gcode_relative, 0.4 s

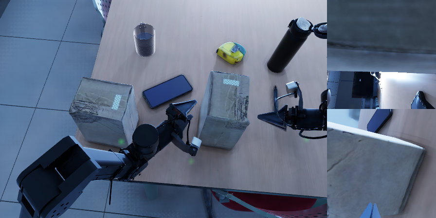R 451 -241 109, 12 90 -41, 20 -43 -88, 0. L 439 -31 110, 78 -63 -2, -2 0 -100, 87. Camera 100 9 758, 46 6 -89, 15 -99 1

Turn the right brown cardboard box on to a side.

T1 G91 G1 X1.5 Y0.3 Z-1.1 A0.1 B-0.1 C-0.2 S0.0
T2 G91 G1 X1.3 Y-1.4 Z-0.7 A0.2 B-0.5 C-0.3 S86.8
